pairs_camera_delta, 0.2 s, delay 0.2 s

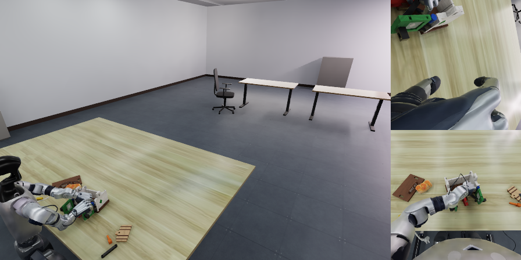R -606 440 1217, 16 26 95, 55 -83 14, 41, tips -2 69 136, 0 124 134, -12 81 87, -26 81 86, -39 85 77. L -733 525 1429, 3 96 29, 96 -11 26, 13, tips 4 83 131, 2 111 132, 12 82 88, 27 82 88, 40 85 79. Camera 1109, 0 -91 -41

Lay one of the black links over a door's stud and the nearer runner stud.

R: position x=+0 y=+0 z=+0 rotation rx=+0.0 ry=-0.1 rz=+0.0 grip=+4 thumb thumb_x=+0 thumb_y=+0 thumb_z=+0 index index_x=+0 index_y=+0 index_z=+0 middle middle_x=+0 middle_y=+0 middle_z=+0 ring ring_x=+0 ring_y=+0 ring_z=+0 | L: position x=-1 y=+2 z=+1 rotation rx=-0.1 ry=-0.6 rz=+0.1 grip=-13 thumb thumb_x=+0 thumb_y=+0 thumb_z=+0 ring ring_x=+0 ring_y=+0 ring_z=+0 little little_x=+0 little_y=+0 little_z=+0
